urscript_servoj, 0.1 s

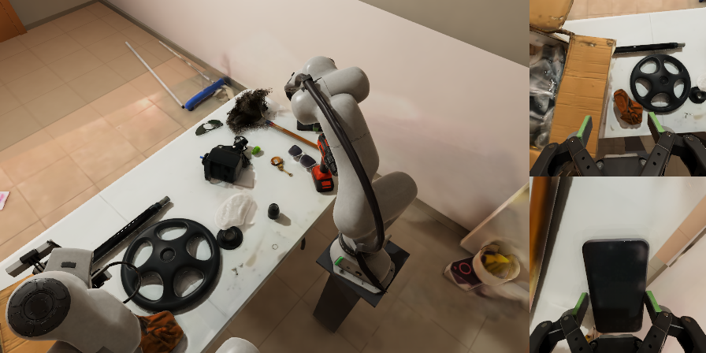R joints -15 49 -31 -97 34 136 -98, 488 -759 11, 0 0 -100, 61 -79 0, 90. L joints 6 -62 5 -161 1 126 11, 347 364 396, 46 2 -89, 0 -100 -2, 90. Camera -98 266 1125, 40 -45 -80, -75 -66 0
servoj([-0.2621, 0.8481, -0.5493, -1.6976, 0.5962, 2.3689, -1.7159]) # right
rq_move(2) # right
servoj([0.1057, -1.0853, 0.0919, -2.8078, 0.0235, 2.2029, 0.1992]) # left
rq_move(1) # left

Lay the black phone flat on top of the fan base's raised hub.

servoj([-0.2685, 0.8612, -0.5405, -1.6930, 0.6016, 2.3827, -1.7185]) # right
